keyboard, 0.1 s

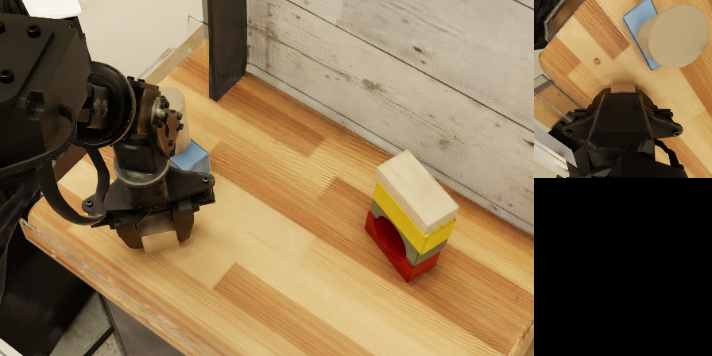R -89 596 330, 0 100 1, 97 -1 23, 28. Camera 616, 0 84 53, 100 0 0

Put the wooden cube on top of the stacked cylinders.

> r9 x11
